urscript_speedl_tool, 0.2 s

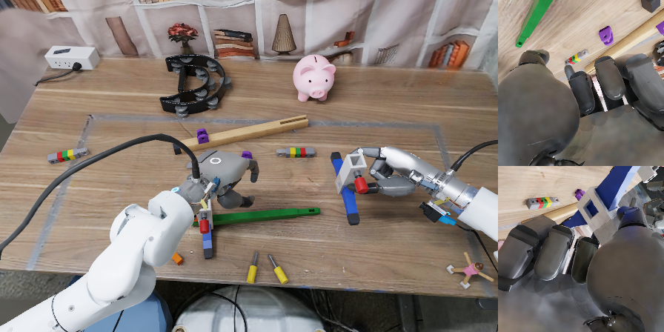R 211 619 360, -86 50 -9, 11 0 -99, 30, tips -38 -145 234, -37 -186 234, -9 -140 134, 11 -142 126, 27 -153 114. L 5 642 347, 35 93 9, 7 -13 99, 31, tips -40 149 228, -40 187 228, -13 148 138, 9 151 137, 24 157 119. Camera 786, 0 85 53, 100 0 0

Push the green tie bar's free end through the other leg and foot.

speedl(in_tool([0.000, 0.000, 0.000, 0.00, 0.00, 0.00]), a=5) # right
rq_move(255) # right
set_thumb([0.000, 0.000, 0.000]) # right
set_index([0.000, 0.000, 0.000]) # right
set_middle([0.000, 0.000, 0.000]) # right
set_ring([0.000, 0.000, 0.000]) # right
set_little([0.000, 0.000, 0.000]) # right
speedl(in_tool([-0.044, 0.000, 0.119, 0.05, 0.20, -0.27]), a=5) # left
rq_move(165) # left
set_thumb([0.000, 0.000, 0.000]) # left
set_index([0.000, 0.000, 0.000]) # left
set_middle([0.000, 0.000, 0.000]) # left
set_ring([0.000, 0.000, 0.000]) # left
set_little([0.000, 0.000, 0.000]) # left
